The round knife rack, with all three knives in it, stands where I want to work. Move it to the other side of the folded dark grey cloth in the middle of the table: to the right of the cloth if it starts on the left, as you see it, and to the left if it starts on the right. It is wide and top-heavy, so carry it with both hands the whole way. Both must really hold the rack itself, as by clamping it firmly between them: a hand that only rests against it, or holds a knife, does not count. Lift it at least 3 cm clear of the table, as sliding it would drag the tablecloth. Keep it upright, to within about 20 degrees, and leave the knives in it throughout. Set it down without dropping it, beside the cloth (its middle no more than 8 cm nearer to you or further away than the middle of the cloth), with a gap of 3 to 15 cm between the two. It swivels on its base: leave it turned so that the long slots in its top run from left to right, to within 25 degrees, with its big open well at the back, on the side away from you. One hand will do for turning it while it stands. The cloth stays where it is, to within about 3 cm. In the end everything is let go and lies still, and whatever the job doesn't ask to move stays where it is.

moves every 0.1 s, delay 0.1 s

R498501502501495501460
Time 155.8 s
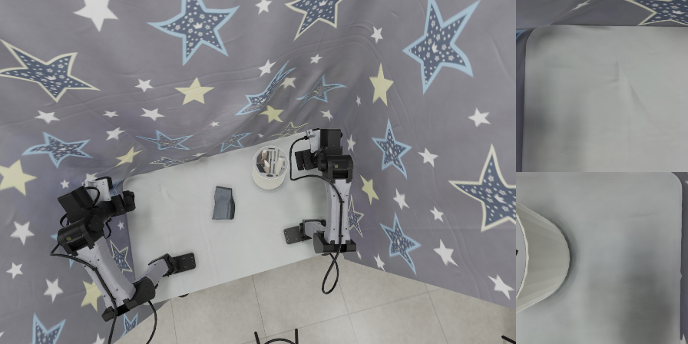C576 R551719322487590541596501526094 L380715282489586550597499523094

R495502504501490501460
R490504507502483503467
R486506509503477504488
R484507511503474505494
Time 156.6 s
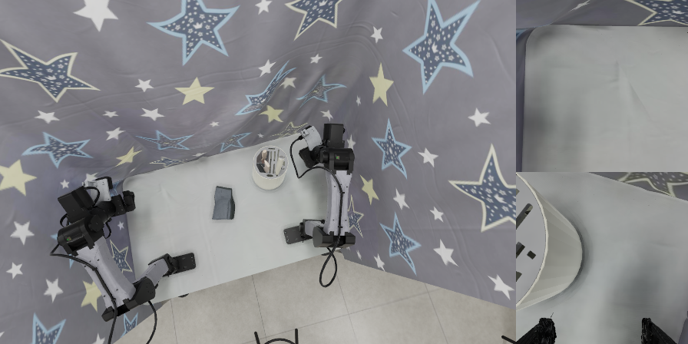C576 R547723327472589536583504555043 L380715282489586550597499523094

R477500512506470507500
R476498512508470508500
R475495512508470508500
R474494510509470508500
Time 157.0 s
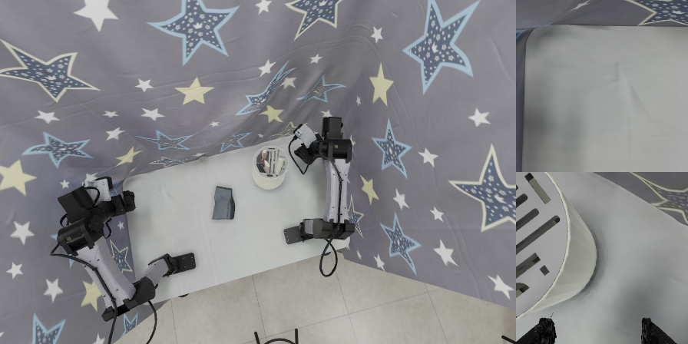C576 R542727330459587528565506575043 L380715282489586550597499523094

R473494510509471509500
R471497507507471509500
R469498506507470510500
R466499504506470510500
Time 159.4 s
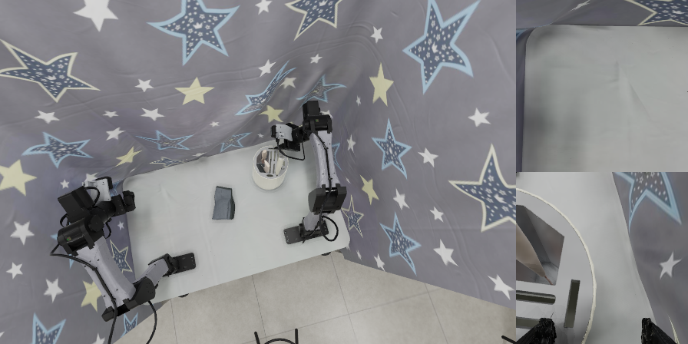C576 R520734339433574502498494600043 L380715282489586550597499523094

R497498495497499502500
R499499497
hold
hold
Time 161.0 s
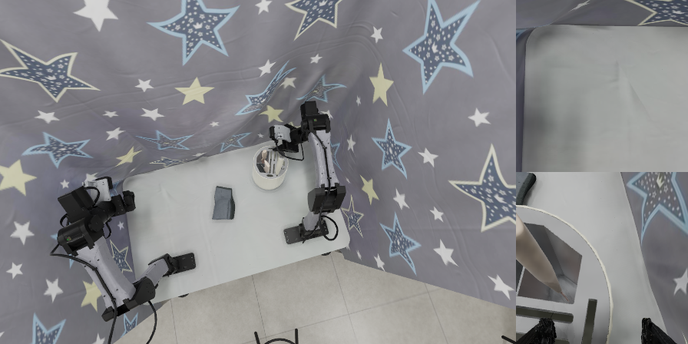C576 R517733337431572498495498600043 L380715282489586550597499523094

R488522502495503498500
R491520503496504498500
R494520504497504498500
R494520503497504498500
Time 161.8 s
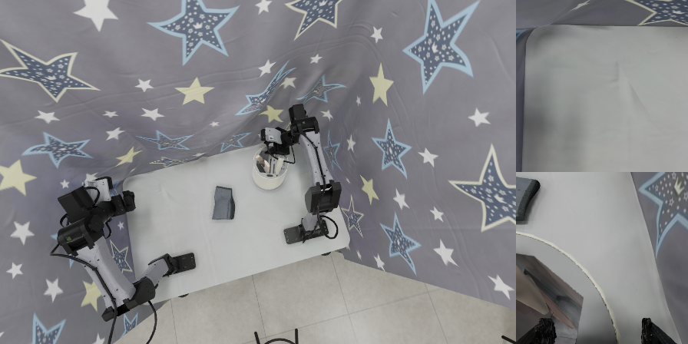C576 R510740336431572494494503600043 L380715282489586550597499523094

R497516502499503498500
R499514502500503498500
R501513501500503497500
R504512501500503497500
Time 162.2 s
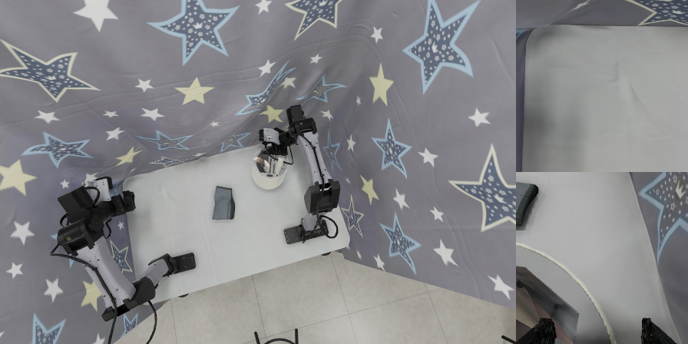C576 R508742336430571494495504600043 L380715282489586550597499523094

R505511501500502496500
R506511501500502495500
R506511500501502495500
R506511500501502495500
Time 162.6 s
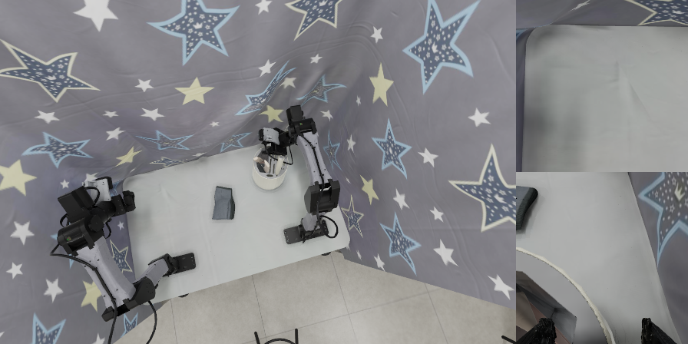C576 R507742337429570494496504600043 L380715282489586550597499523094

R506510500500501495500
R506509500499501495500
R505509500499500495500
R505509500499500495500
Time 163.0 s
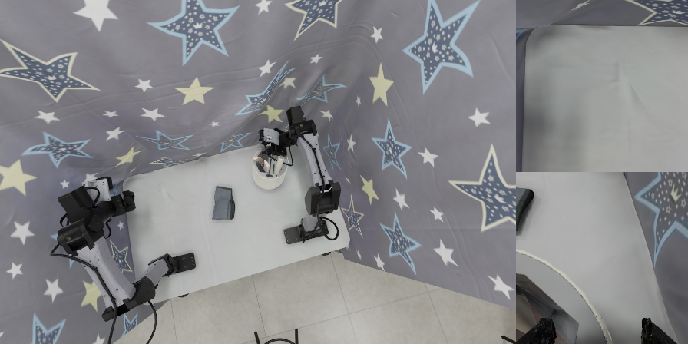C576 R507742337428570496497503600043 L380715282489586550597499523094

R505509500499500496500
R505509500499500496500
R505509500499500496500
R505509500499500496500
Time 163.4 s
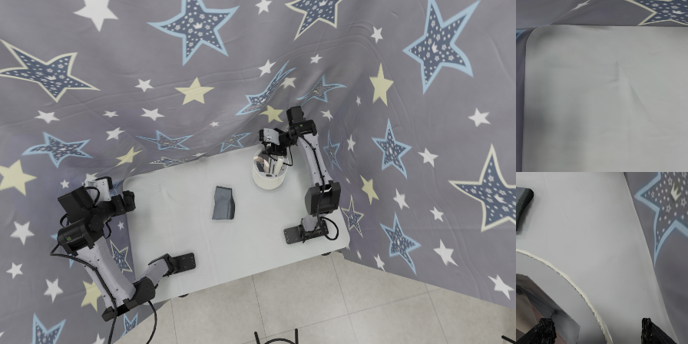C576 R507742337429570496497503600043 L380715282489586550597499523094

R505509500499500496500
R505509500499500496500
R505509500499500496500
R505509500499500496500
R504509500499500496500
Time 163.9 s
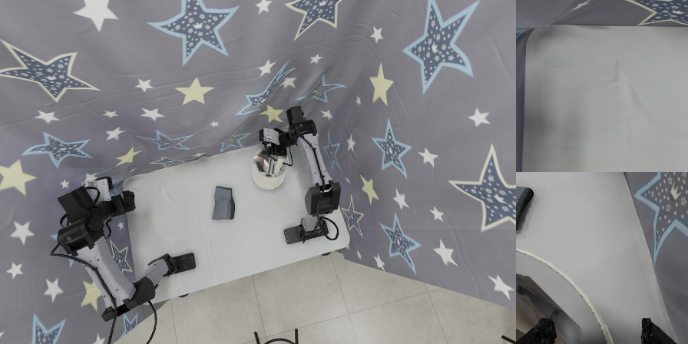C576 R507742337429570496497503600043 L380715282489586550597499523094

R504508499499500496500
R504508499499500496500
R504508499499500496500
R504508499499500497500
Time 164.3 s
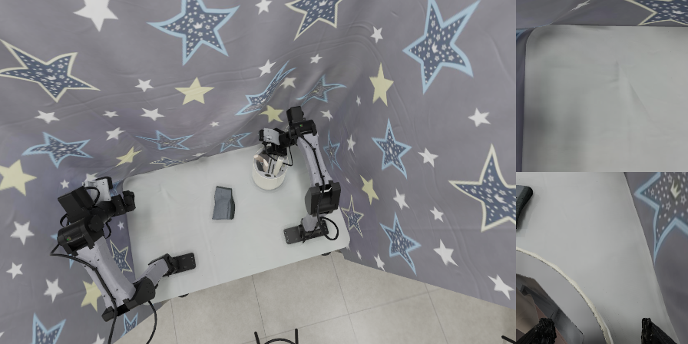C576 R508742337429570496497503600043 L380715282489586550597499523094

R504508499499500497500
R503507499499500497500
R503507499499500497500
R503506499499500497500
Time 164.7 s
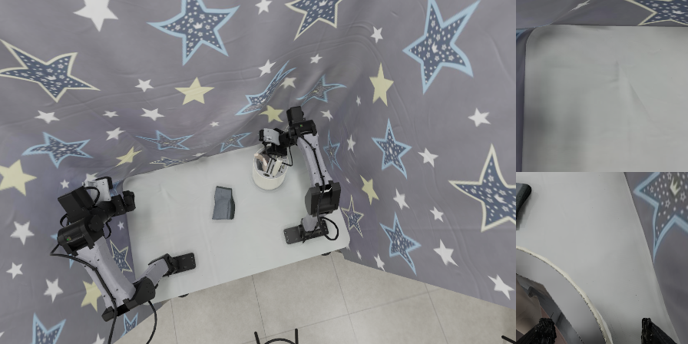C576 R508743337430571496498503600043 L380715282489586550597499523094

R503506499
R502505499
R502505498
R501504498
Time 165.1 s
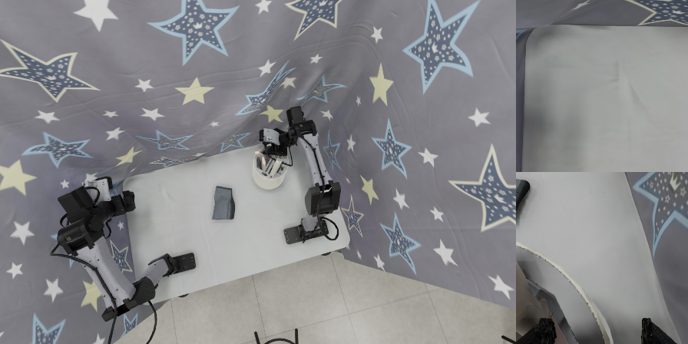C576 R508743337431572497498503600043 L380715282489586550597499523094

R501504498
R500503498
R500501498
R499500498
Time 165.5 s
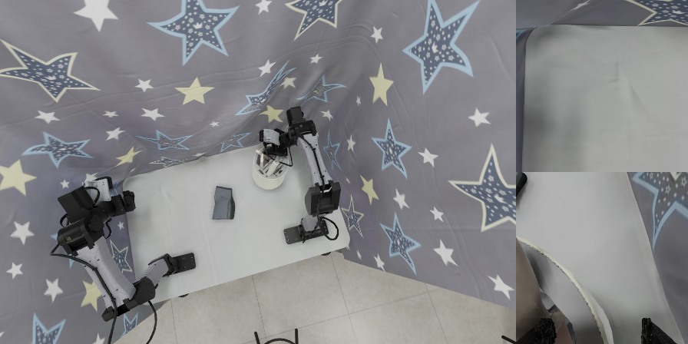C576 R509744337432574497499503600043 L380715282489586550597499523094

R498499497
R498499497
R498499497
R499500498
R499500498
R500499499498497502500 L513502504501502499460
R501499500498496503500 L527504508503504498460
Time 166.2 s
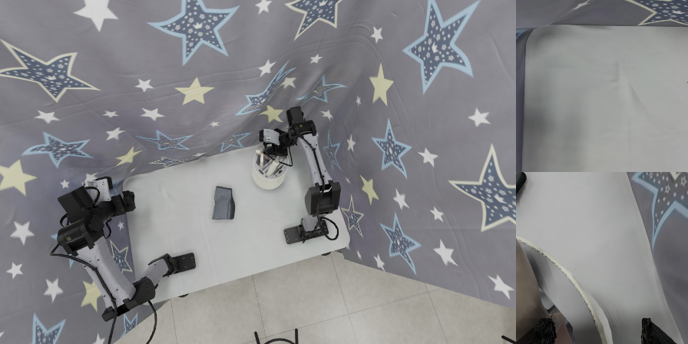C576 R509744337432574497499502600043 L380715282489586550597499523094

R501498500497494504500 L539505511504505498460
R502498499496493504500 L542500511507504499477
R502498498495493504500 L538494510510502499486
R503498498495492505500 L536493511510500499500
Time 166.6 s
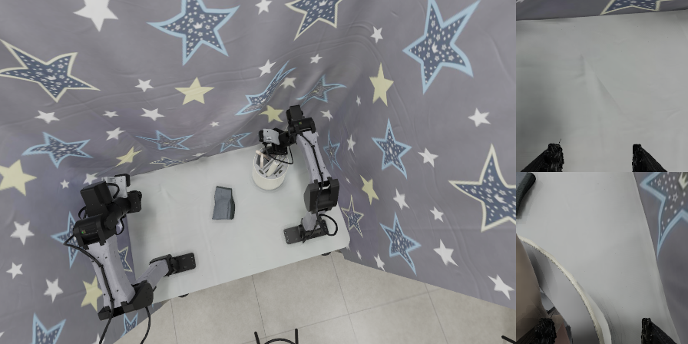C576 R508744337431572492492503600043 L394720285497587549599496512034

R504497498495492505500 L536495512510499498500
R505497498495493504500 L535496513509499498500
R506497499496494503500 L535496513509499498500
R507497500497495503500 L535494514510498498500
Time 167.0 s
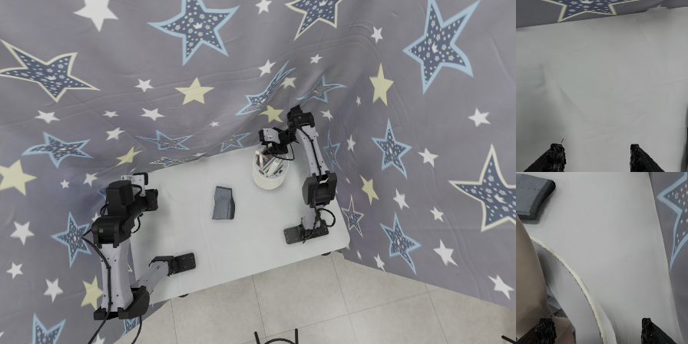C576 R508744336429569483483506598043 L408722288502585552600493506033

R506498502498496503500 L534493514510499498500
R506498503 L534494515510498498500
R506499503 L535494516510498498500
R506499504 L535496517509498498500
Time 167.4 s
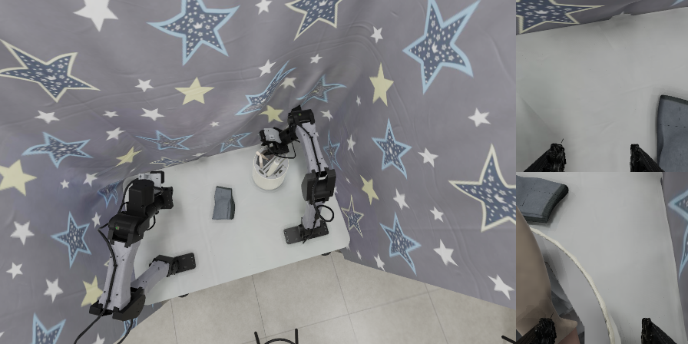C576 R508744336428567479478508597043 L419723291506583556600492501033

R506499504 L536498518508498497500
R505499504 L536501520507498497500
R505500505 L536502520507499497500
R503500505 L538501520507499497500
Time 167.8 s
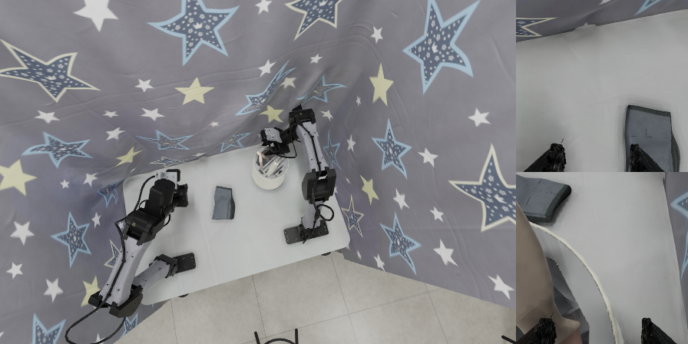C576 R509744335428566478478509597043 L434724294510580559599490496033

R502500505 L539500520508499497500
R500500505 L538499520508500497500
R500500505503501500500 L539498520508500497500
R500500505503500500500 L539497521508500496500
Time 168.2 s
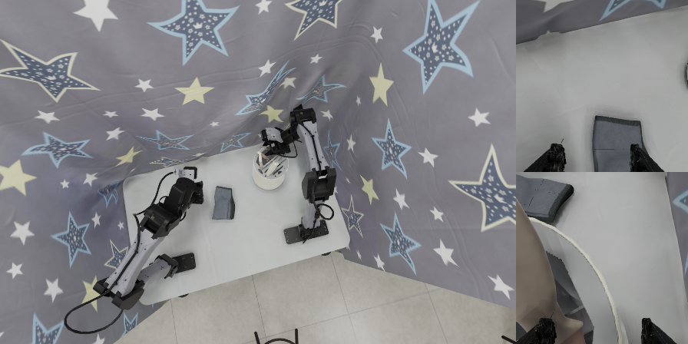C576 R510744335428566477479511597043 L446726297514578561599489492033

R500500505503500500500 L540496521509500496500
R500500505503500500500 L542493522510500495500
R500500505 L543489523511500495500
R500500505 L543487523511501494500
